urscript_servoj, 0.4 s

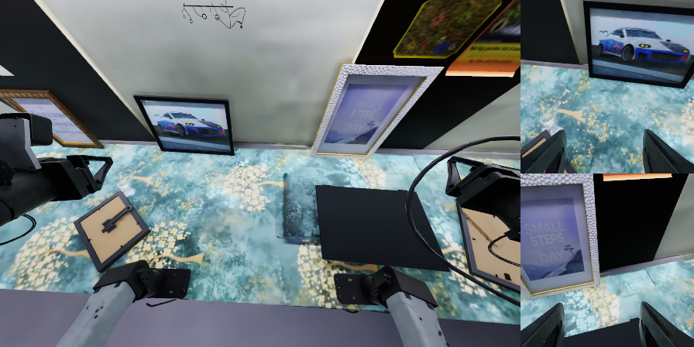R joints -22 32 52 -40 -6 -4, 222 -383 305, 90 -26 -36, -27 -96 2, 59. L joints 15 42 61 -55 7 6, 227 352 287, 81 10 -58, 11 -99 -2, 59. Camera 64 1 553, 48 2 -88, 2 -100 -1
servoj([-0.3883, 0.5641, 0.9013, -0.7061, -0.0980, -0.0648]) # right
rq_move(102) # right
servoj([0.2668, 0.7313, 1.0689, -0.9644, 0.1245, 0.1105]) # left
rq_move(102) # left

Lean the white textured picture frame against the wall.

servoj([-0.3932, 0.5649, 0.9018, -0.7763, -0.1294, -0.0695]) # right
rq_move(98) # right
servoj([0.2772, 0.7387, 1.0660, -1.0413, 0.1290, 0.1118]) # left
rq_move(101) # left
